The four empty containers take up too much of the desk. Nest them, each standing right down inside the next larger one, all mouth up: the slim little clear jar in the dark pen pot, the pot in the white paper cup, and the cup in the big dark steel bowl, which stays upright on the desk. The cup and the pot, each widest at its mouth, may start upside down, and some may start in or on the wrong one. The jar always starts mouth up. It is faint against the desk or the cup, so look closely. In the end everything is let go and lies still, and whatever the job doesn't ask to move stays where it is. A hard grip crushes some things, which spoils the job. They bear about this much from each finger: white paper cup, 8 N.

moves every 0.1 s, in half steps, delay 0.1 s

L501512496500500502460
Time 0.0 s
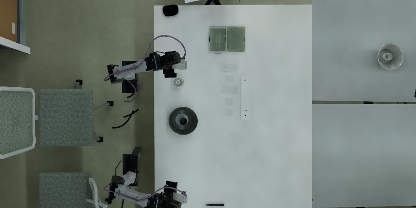C591 R534919117549587500498501400090 L532919295547588500502499400090

L504522491501502504460
L508550479500504510460
L513568472501504515480
L513566476501502515489
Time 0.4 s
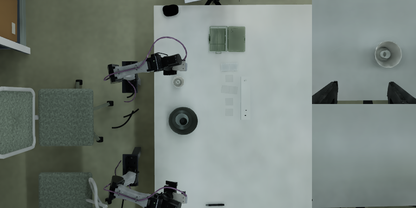C591 R534919117549587500498501400090 L533925291542591497498498400033

L516568479503500515500
L520570479503500515500
L519580473503500517500
L516566481504500513500
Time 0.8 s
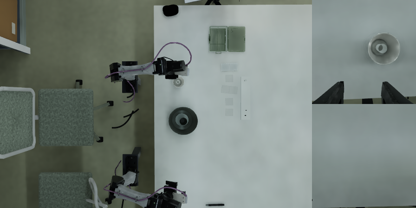C591 R534919117549587500498501400090 L534937286533594497495498400032

L516566481504500513500
L516566479504500511500
L517580473503500515500
L514568480501500515500
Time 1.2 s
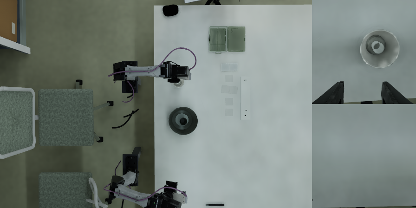C591 R534919117549587500498501400090 L536948282525597497492499400032

L514560482502498513500
L513552484502498511500
L509552483504500511500
L505550485502500511500
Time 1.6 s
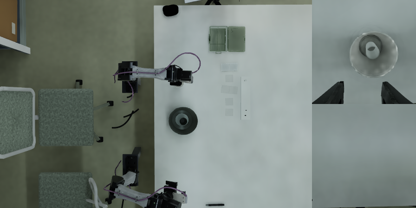C591 R534919117549587500498501400090 L538957278519598497491499400032

L502542490502500509500
L501530494503498507500
L499526494503498507500
L499524496503498507500
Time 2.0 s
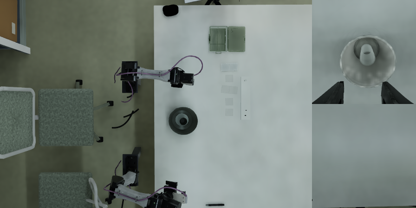C591 R534919117549587500498501400090 L540961277517599497490499401032

L497526495502500509500
L494528497502500509500
L494528497502500509500
L493526497502500509500
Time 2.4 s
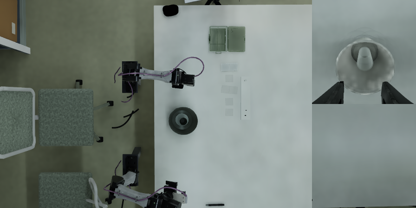C591 R534919117549587500498501400090 L540964276515599497489499401032

L492520498502498509500
L492514498503498507500
L490512500503498507500
L489510502503498505500
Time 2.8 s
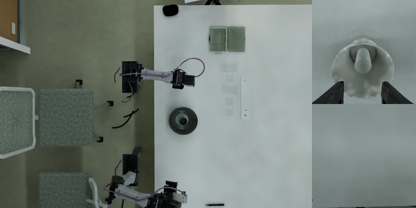C591 R534919117549587500498501400090 L541965275514599497489499401032

L491510502503498505500
L489510504503498507500
L491508502
L491506502
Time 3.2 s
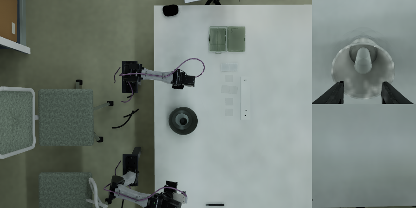C591 R534919117549587500498501400090 L540966275513599498490499401032

L494504501
L494500501
L496500499
hold
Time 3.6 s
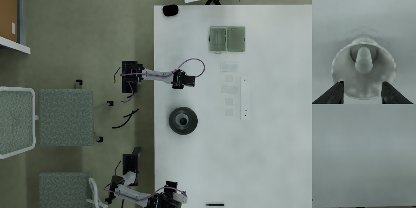C591 R534919117549587500498501400090 L540966275512599499490500401032

hold
hold
hold
hold
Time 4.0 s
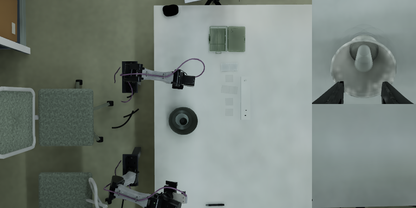C591 R534919117549587500498501400090 L539967275511599499490500401032

hold
L502504500
L502508500
L504522499
L504534499
L506546499
L508544500
L513534498499500494500
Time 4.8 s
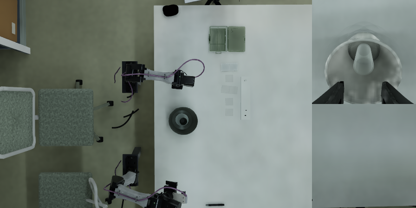C591 R534919117549587500498501400090 L538973275508600499490500401032

L515528499500500492500
L515524499500500492500
L513524498499500494500
L510522500
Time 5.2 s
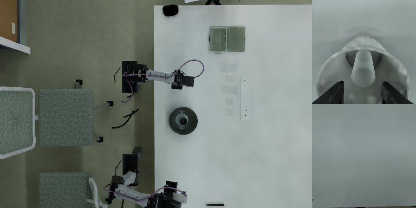C591 R534919117549587500498501400090 L539977275509600499490500401032

L510518500
L508516500
L508518500
L506514499
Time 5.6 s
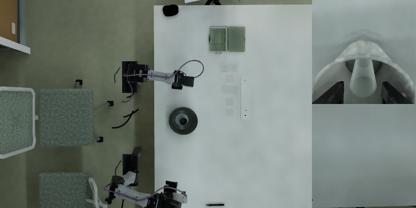C591 R534919117549587500498501400090 L539979275510599499490500401032

L506510499
L506506499
L506504499
L504504501
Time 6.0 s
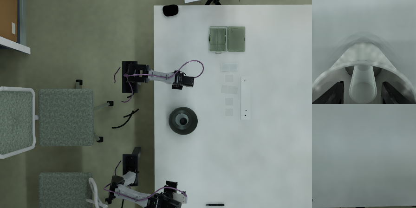C591 R534919117549587500498501400090 L539980275511599499490500401032

L502504500
hold
hold
hold
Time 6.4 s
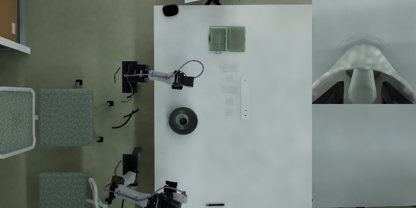C591 R534919117549587500498501400090 L540981275511599499490500401032

hold
hold
hold
L500500500500500500495
L500500500500500500495
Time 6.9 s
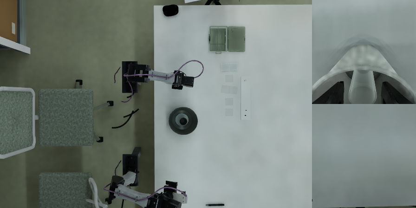C591 R534919117549587500498501400090 L540981275512599499490500401030

L500500500500500500492
L500500500500500500492
L500500500500500500492
L500500500500500500492
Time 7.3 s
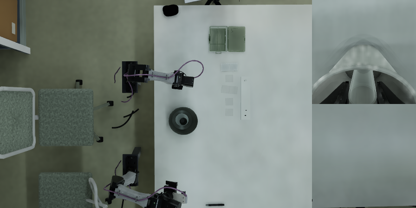C591 R534919117549587500498501400090 L540981275512599499490500401023

L500500500500500500495
L500500500500500500495
L500500500500500500506
hold
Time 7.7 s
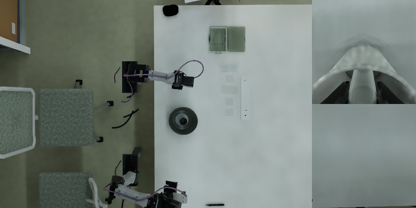C591 R534919117549587500498501400090 L540981275511599499490500401023

L500490500
L500480500
L500450500
L502420500
L506384499
L502362500
L494366491500502500500
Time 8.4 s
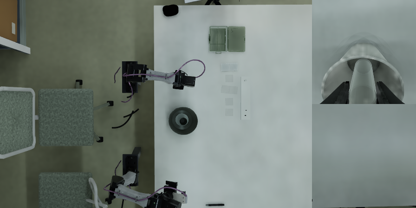C591 R534919117549587500498501400090 L542968275513599498490500401023

L485378483499506504500
L480412455501512506500
L482438433500518508500
L484464436500518508500
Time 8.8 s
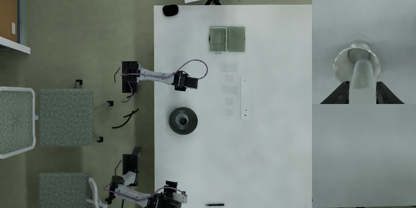C591 R534919117549587500498501400090 L543953269515599497484500401023

L492482433501518506500
L499494431501518504500
L505494420502520502500
L509492432500516500500
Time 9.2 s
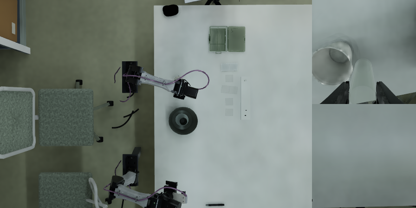C591 R534919117549587500498501400090 L543952256511599496472500404023

L510490435500514500500
L511490433500516500500
L515492419500520498500
L509494432500518500500
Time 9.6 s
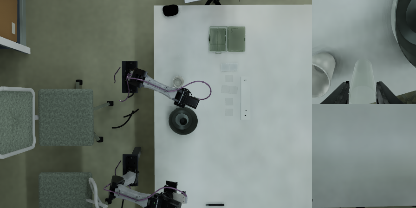C591 R534919117549587500498501400090 L545952244511599495462500408023

L508494434500516500500
L509492430500518500500
L513490419500520498500
L507494432500518500500
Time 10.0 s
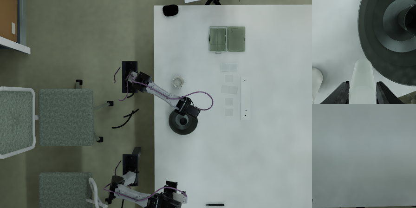C591 R534919117549587500498501400090 L547952232511599494453500412023

L504494438502518500500
L504494446502516502500
L509492445500516500500
L505496450502516500500
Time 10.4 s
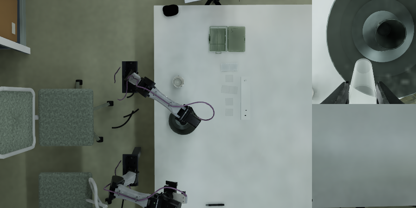C591 R534919117549587500498501400090 L548953222511599493446500416023

L499496461502516502500
L500494469502514502500
L500494478502512502500
L498494479502510502500
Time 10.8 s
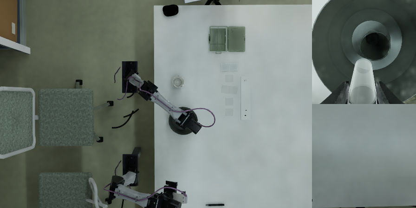C591 R534919117549587500498501400090 L549953216510599492441500419023

L498496479500510500500
L496496479500510500500
L498496479500510500500
L501494484500508500500
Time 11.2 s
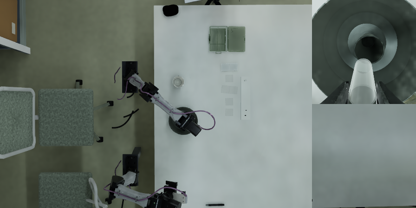C591 R534919117549587500498501400090 L549953213510599492439500421023

L500496488500508502500
L499496494502506502500
L499496494
L497496495
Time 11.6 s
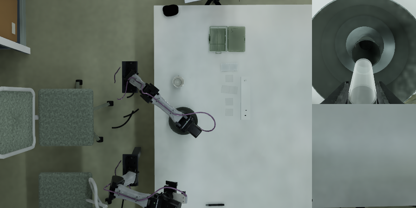C591 R534919117549587500498501400090 L549953212510599492438500422023

L496496497
L496494497
L496494497
L497496495
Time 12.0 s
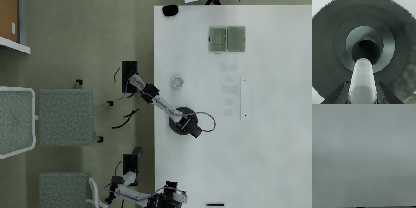C591 R534919117549587500498501400090 L549953212509599493437500422023

L496498497
hold
hold
hold
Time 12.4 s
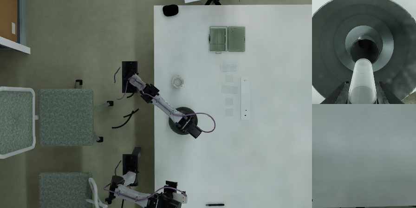C591 R534919117549587500498501400090 L549952212509599493436500423023

hold
L502506500
L502512500
L502528500
L500544502
L500556500
L505556497495500495500
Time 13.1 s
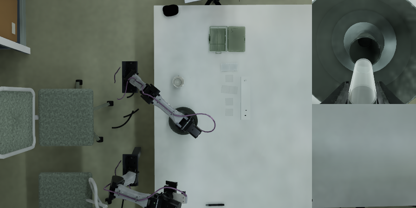C591 R534919117549587500498501400090 L547960213505600496436500423023

L508552491493500493500
L510540490492500490500
L512518488490500488500
L512512488490500488500
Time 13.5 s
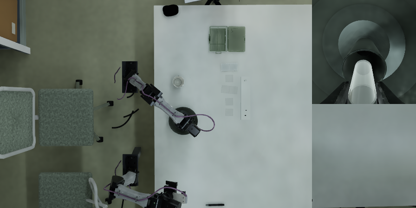C591 R534919117549587500498501400090 L547971213504600497436500423023

L510508490492500490500
L508508491492500490500
L505506493493500493500
L503500496493500493500
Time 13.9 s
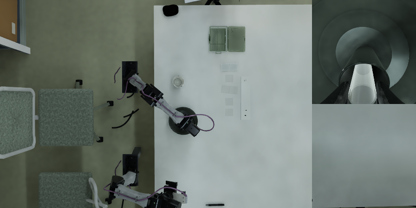C591 R534919117549587500498501400090 L548975212506600495436500423023

L503496494493500493500
L501498496495500493500
L501498496495500493500
L501498496495500495500
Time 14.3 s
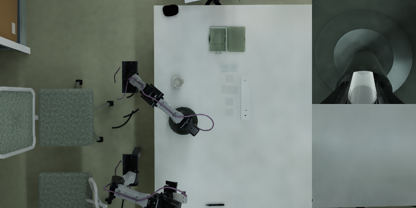C591 R534919117549587500498501400090 L548977212506600495436500423023

L502496498495498495500
L502494498495498495500
L500494500497498495500
L500490500
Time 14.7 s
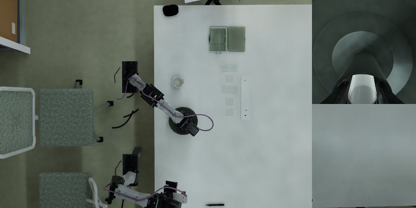C591 R534919117549587500498501400090 L548978212507600495436500423023

L500488500
L500488500
L500488500
L500488500
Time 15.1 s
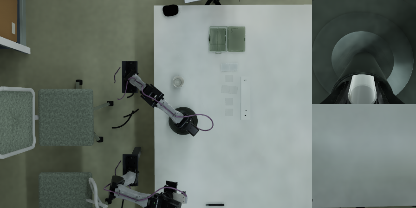C591 R534919117549587500498501400090 L548979212507600495436500423023

L500486498
L503486496
L503490496
hold
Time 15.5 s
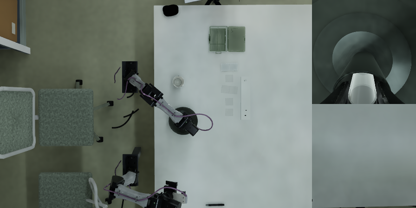C591 R534919117549587500498501400090 L548977212509599493436500423023

hold
hold
L500502500500500500514
L500502500500500500505
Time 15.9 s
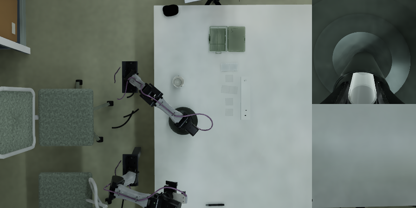C591 R534919117549587500498501400090 L548977212509599493436500423026

hold
hold
hold
hold
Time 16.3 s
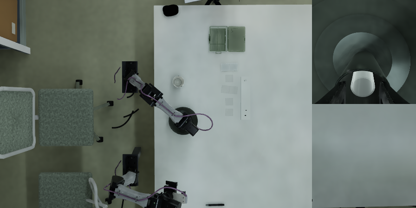C591 R534919117549587500498501400090 L548977212509599493436500423028

hold
L500502502
L500500502
L498494502498500498500
L497486504495500495500
L495478505488502488500
L497466504482502478500
L502464498477502473500
L511466494475502471500
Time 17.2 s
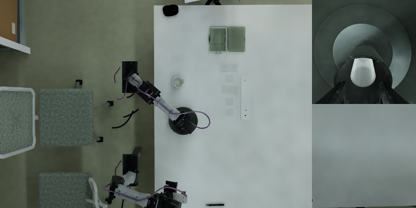C591 R534919117549587500498501400090 L545975214515598488436500423028

L516478489482502478539
L519486485487502483539
L519490485492502490522
L514492492495502493500
